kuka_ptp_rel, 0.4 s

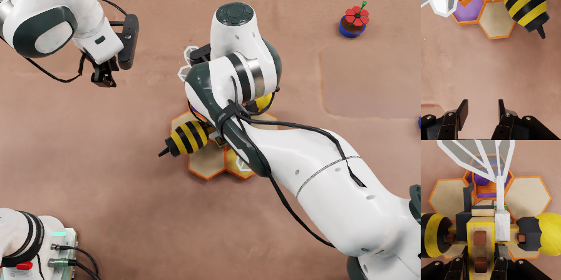R joints -59 -53 96 -106 56 105 -7, 335 -13 198, -1 1 -100, 51 -86 -2, 32. L joints -63 -20 26 -136 12 118 51, 377 278 289, 0 0 -100, -100 8 0, 45. Camera -89 19 1042, 36 1 -93, 0 -100 -2

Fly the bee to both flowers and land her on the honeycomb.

R: PTP_REL {A1 -0.45, A2 -0.58, A3 0.83, A4 -0.14, A5 0.69, A6 0.63, A7 -0.26}
R: GRIP(0.0)
L: PTP_REL {A1 -0.06, A2 0.18, A3 -0.03, A4 -0.16, A5 -0.36, A6 0.16, A7 -0.48}
L: GRIP(45.0)
